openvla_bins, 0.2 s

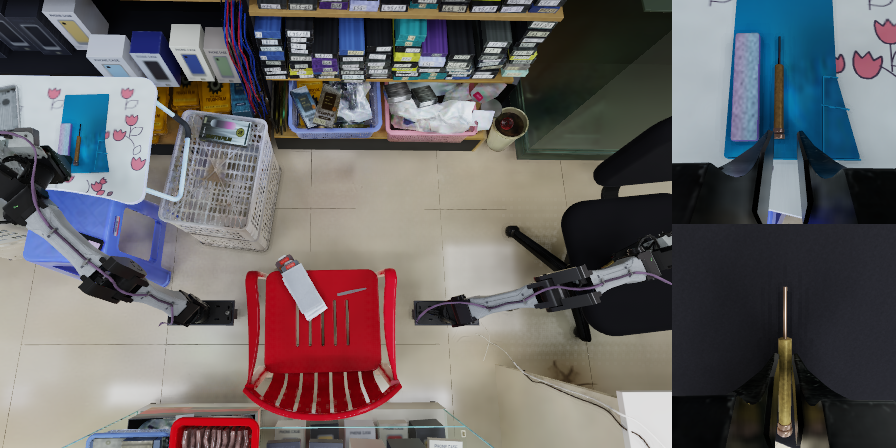R 895 107 1227, 51 -13 85, 54 82 -20, 10. L -730 -176 1043, -5 -75 65, 100 -4 3, 19. Camera 1738, 2 -23 -97

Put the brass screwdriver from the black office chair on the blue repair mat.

120 117 107 130 127 130 0 153 123 122 134 142 129 54
